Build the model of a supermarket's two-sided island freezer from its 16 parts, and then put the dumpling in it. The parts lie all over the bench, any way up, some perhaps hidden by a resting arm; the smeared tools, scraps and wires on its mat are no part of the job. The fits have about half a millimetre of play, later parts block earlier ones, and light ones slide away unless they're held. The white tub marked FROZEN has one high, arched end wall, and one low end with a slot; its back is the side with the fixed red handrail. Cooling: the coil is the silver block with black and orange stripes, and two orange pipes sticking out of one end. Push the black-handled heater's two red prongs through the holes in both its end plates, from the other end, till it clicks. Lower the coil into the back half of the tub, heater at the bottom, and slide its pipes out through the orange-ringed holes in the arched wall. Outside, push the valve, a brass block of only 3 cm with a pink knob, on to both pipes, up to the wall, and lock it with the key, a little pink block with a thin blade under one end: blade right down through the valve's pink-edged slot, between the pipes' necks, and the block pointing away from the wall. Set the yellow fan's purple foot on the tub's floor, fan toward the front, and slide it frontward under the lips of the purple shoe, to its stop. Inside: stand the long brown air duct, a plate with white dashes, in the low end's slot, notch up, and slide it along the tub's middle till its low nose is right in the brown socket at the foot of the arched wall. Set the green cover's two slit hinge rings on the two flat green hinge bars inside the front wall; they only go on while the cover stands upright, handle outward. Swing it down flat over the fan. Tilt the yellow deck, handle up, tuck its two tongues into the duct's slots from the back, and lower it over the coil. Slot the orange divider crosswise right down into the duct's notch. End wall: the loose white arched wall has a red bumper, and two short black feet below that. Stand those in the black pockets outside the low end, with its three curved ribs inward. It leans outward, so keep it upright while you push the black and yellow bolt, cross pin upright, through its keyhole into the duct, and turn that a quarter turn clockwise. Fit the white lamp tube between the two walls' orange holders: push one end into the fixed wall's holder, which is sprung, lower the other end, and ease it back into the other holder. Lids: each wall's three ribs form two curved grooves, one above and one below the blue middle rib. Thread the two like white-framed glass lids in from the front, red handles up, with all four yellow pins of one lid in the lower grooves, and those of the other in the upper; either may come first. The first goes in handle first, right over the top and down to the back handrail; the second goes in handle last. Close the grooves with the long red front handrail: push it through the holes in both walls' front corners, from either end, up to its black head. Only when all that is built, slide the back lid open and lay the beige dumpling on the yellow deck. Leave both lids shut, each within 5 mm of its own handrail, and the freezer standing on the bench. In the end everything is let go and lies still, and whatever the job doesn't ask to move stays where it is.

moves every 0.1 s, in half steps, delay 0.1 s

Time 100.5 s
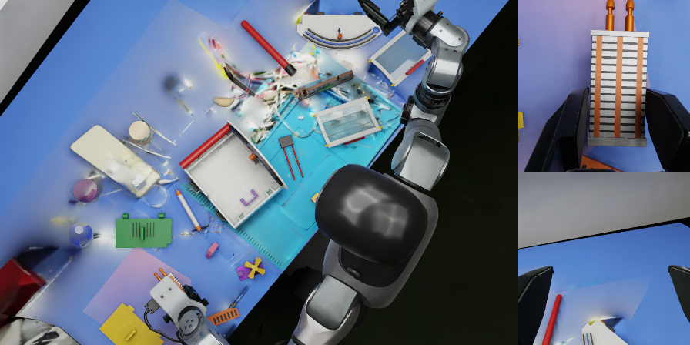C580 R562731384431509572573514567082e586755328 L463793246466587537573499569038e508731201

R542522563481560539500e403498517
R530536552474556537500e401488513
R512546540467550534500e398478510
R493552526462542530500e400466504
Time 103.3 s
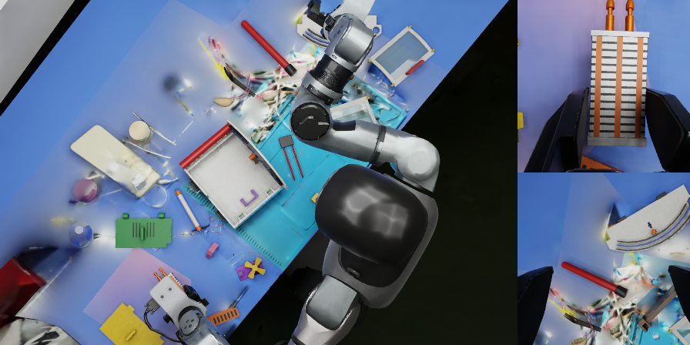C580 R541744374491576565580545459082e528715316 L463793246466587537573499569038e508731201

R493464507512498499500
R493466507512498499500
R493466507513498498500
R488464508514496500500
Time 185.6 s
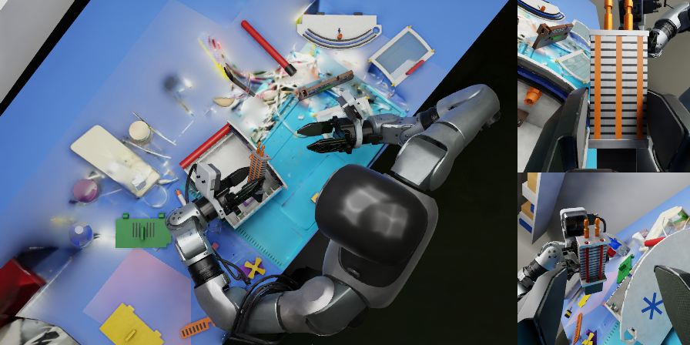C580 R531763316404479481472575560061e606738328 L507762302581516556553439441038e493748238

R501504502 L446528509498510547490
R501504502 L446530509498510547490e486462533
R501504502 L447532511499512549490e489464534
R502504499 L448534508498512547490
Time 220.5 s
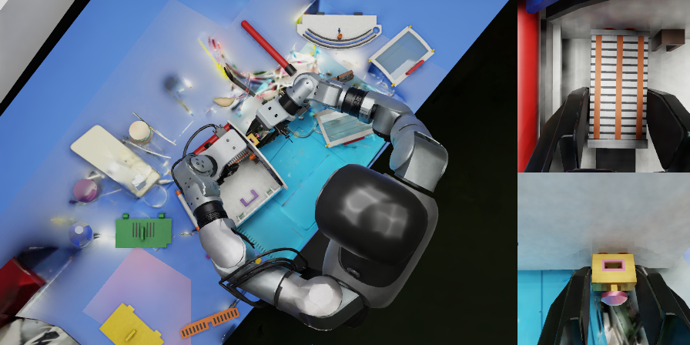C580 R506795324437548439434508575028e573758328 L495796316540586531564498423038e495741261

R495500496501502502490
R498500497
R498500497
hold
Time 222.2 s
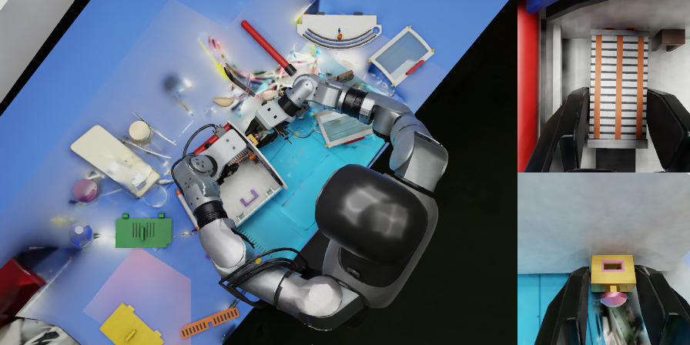C580 R505795324436548440435507576030e573758328 L495796316540586531564498423038e495741261

hold
hold
hold
hold
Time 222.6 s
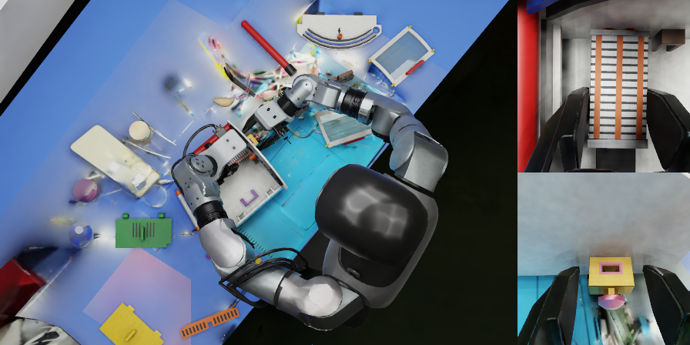C580 R504795324435547440435507576044e573758327 L495796316540586531564498423038e495741261

R506498501
R509494506
R510492508502502499500
R511492509
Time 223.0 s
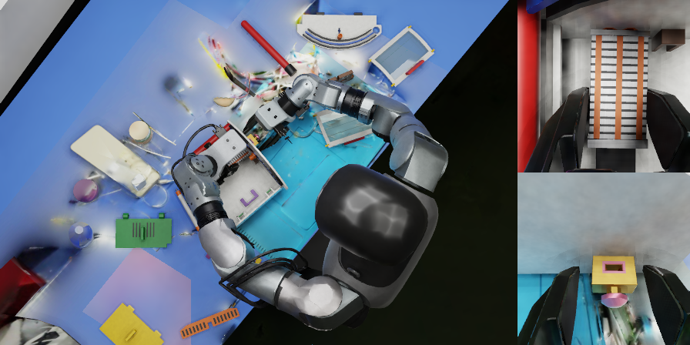C580 R505795324436548439434507575044e573758328 L495796316540586531564498423038e495741261

R511494509
R509494511
R509494511
R507496507
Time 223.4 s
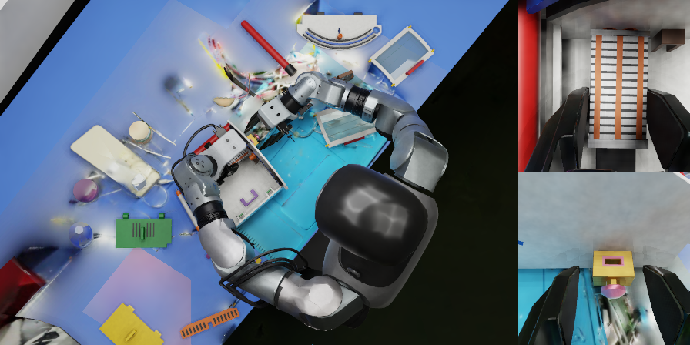C580 R506794325436548440434506575044e575758328 L495796316540586531564498423038e495741261

R507498507
R508496509
R509496511
R511496509
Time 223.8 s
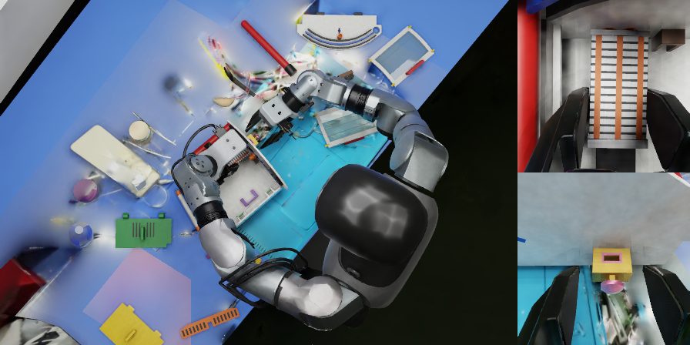C580 R507793326436548440434506575044e575757328 L495796316540586531564498423038e495741261

R510496508
R510494508
R508494509
R509494511
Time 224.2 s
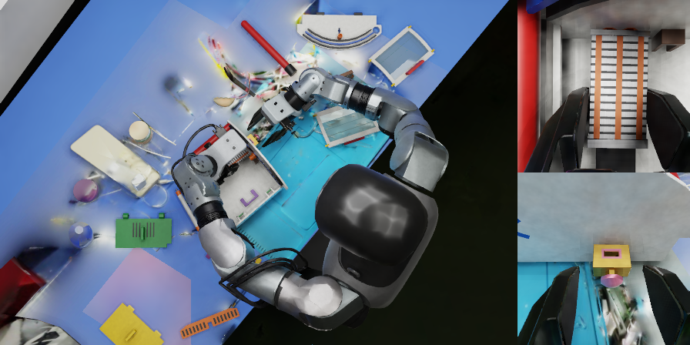C580 R508793326436548440434506575044e576757329 L495796316540586531564498423038e495741261

R509496511
R507496507 L500500500500498500514
R506498506 L500500500500498500510
R505498504 L502500499499500498508
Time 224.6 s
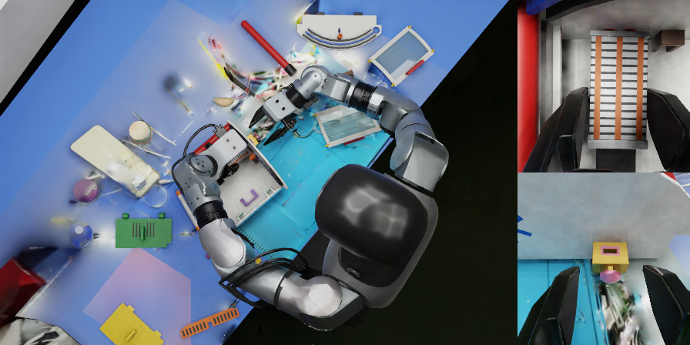C580 R509792327436548440434506575044e577757329 L495796316540586531563499423043e495741261

R505500504 L495502496
R503500505 L493502497
R503500505 L493500497
R504500507 L493498497
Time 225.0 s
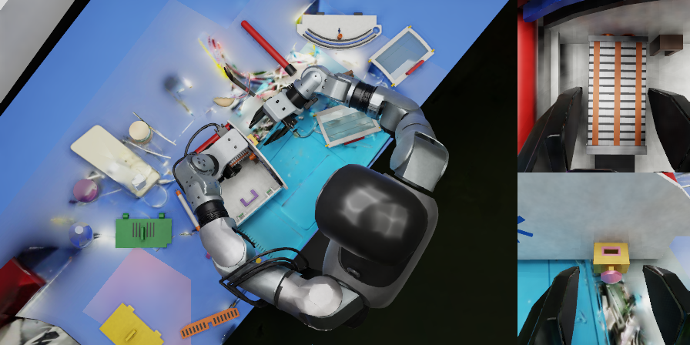C580 R509792327436548440434506575044e577757329 L496796316541586531563498423047e495741262

R503500505 L493498497
R503500505 L493498497
R504500507 L493498497
R503500505 L493498497
R503500505 L493498497
R503500505 L493498497
R503500505 L493500497
R503500505 L491500497
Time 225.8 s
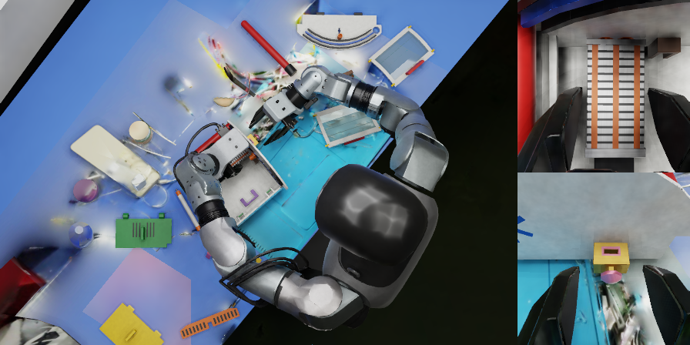C580 R509792327436548440434506575044e577757329 L496796316541586531563498422047e495741262

R503500505 L491500497
R502500503 L491500497
L491500497
L491500497
L486486493501498502500
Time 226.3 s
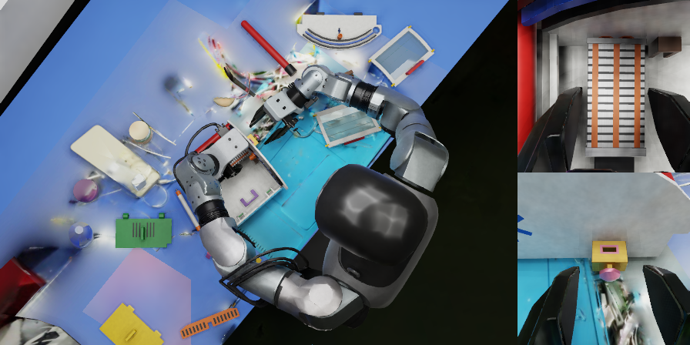C580 R509792328436548440435506576044e577757329 L496796316541586531563498422047e495741262

L481474489502500503500
L478464486
L480462484
L482462483
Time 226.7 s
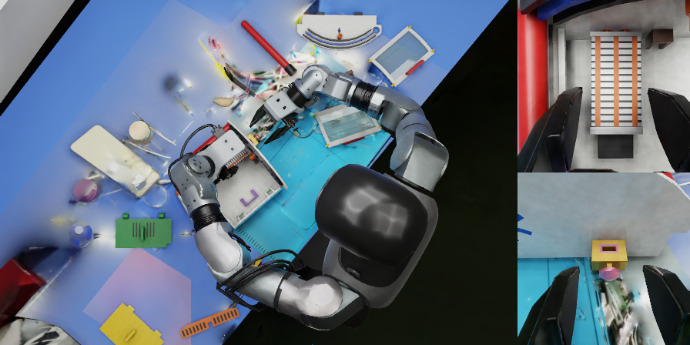C580 R509792328435548441435507576044e577757329 L494792314540586532562500422047e493739259

L482462483
L477462465503490493500
L472464444506484487500
L475466433508480480500
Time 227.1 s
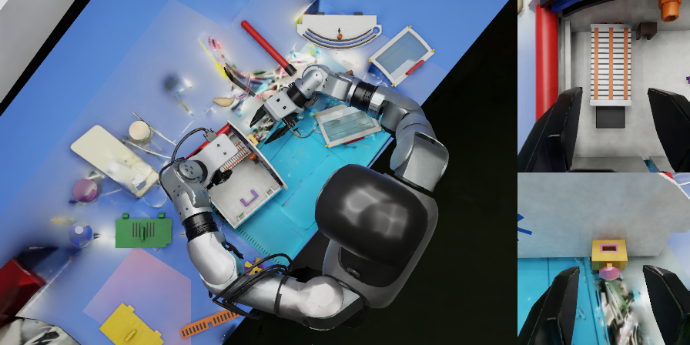C580 R509792328435548441435507576044e577757329 L490785310541585534564500423047e490736253

L483476432508484483493
L484484429507486488493
L485488426506488491500
L489490452506492494500
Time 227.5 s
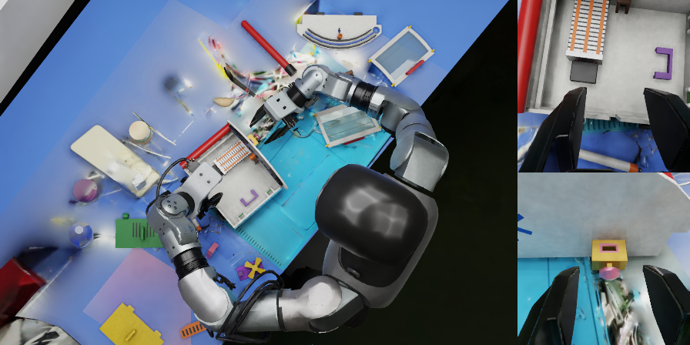C580 R509792328435548441435507576044e577757329 L486782296544580540572495430041e488735239

L488494450507492496495
L487500437505492497495
L480502420505488497500
L487498448506494498500
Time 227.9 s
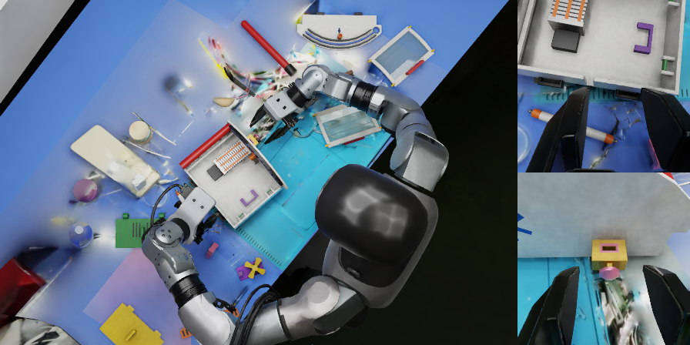C580 R509792328435548441435507576044e577757329 L484782287544578544575495434037e489734230

L489502447504492499500
L487508437503492501500
L483512425501488502500
L485506445503492501500
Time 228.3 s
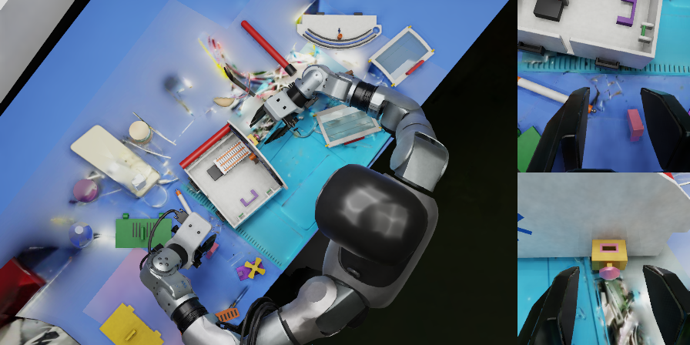C580 R509792328435548441435507576044e577757329 L483783275544577547577494437037e491733221

L487512456502492503500
L490518463501492504500
L491522465498490504500
L492520469496492505500
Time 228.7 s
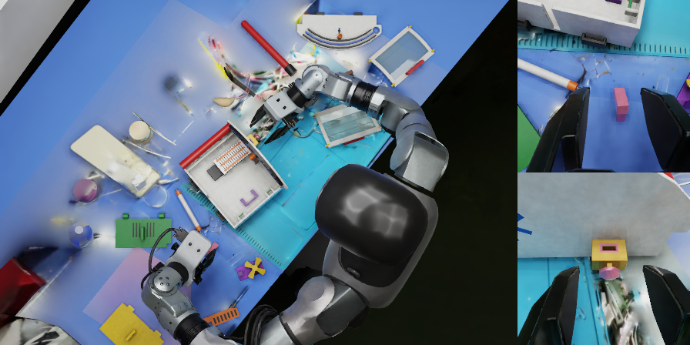C580 R509792328435548441435507576044e577757329 L482786268542576549579496439037e494733217

L492518469496492505500
L492516469495494503500
L494514473495494503500
L492514474495494503500
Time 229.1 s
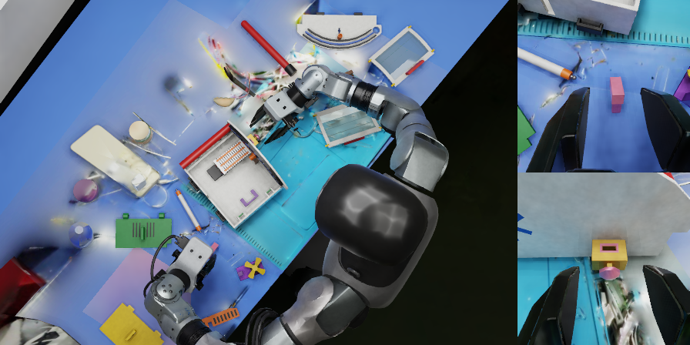C580 R509792328435548441435507576044e577757329 L482788266540577550580497441037e494733216

L494516473495494503500
L495514474497494502500
L494510477497494502500
L492506481496496501500
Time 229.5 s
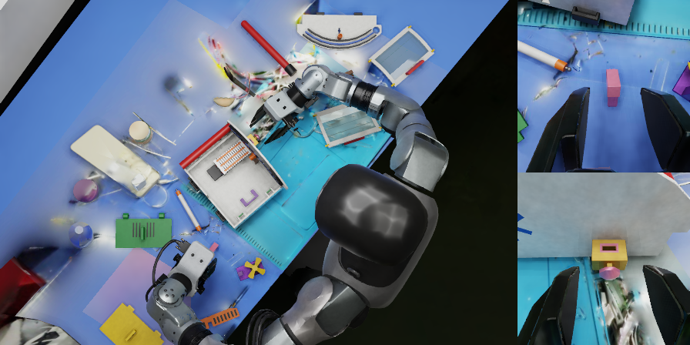C580 R509792328435548441435507576044e577757329 L482790264539577550581497442037e495733215

L492504484496496501500
L493504486496496501500
L497502488
L497502488
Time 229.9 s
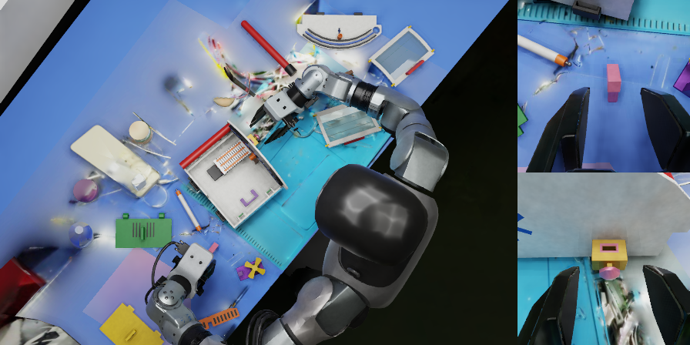C580 R509792328435548441435507576044e577757329 L482791263538578550582497443037e495733215

L497502488
L497502488
L496502486
L493504486496496501500
L493504486497496502500
L494504487497496502500
L497502488
L496504486496496501500
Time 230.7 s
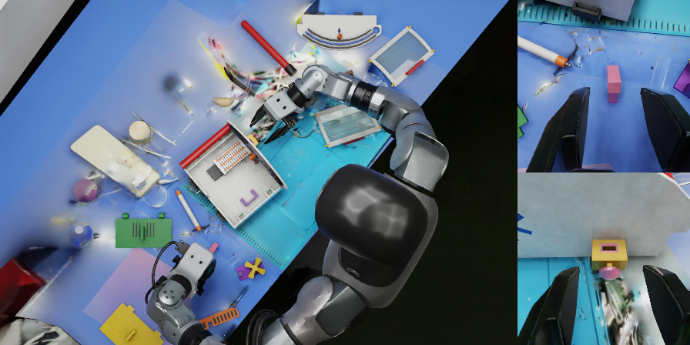C580 R509792328435548441435507576044e577757329 L482791263538578550582498442037e495733215

L494504484496496501500
L497504488
L497502492498498501500
L497502492
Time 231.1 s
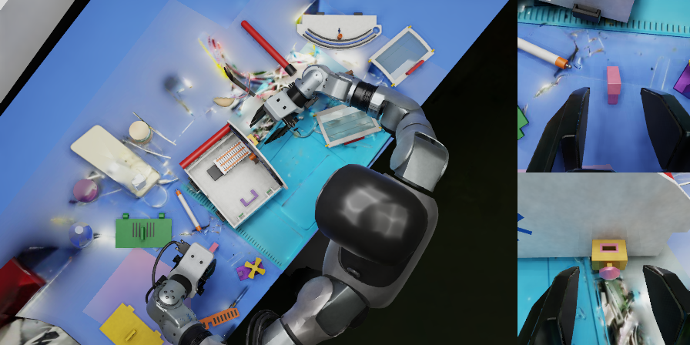C580 R509792328435548441435507576044e577757329 L482790263538578551582498442037e495733215

L495502489
L495502489
L495504489
L494504487
L494502487
L494502487
L495502489
L494504487
L494504487
L495502489
L495502489
L494504487
L494504487
L494504487
L495502489
L495502489
L495504489
L492516484492494503500
L491530479486490504500
L493528478488490503500
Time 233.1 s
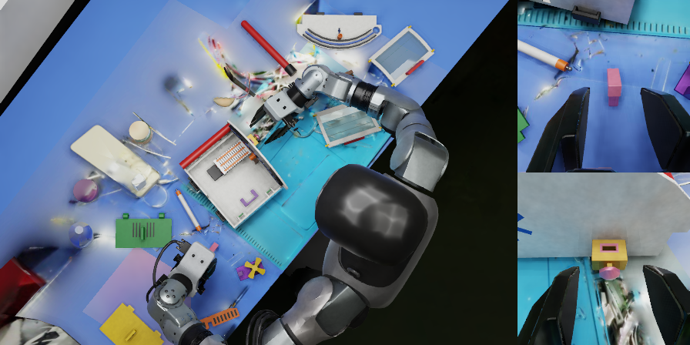C580 R509792328435548441435507576044e577757329 L482791264537578550582499442037e495733215

L497526485489492502500
L503524493493496500500
L505526497494496499500
L502520492494496499500
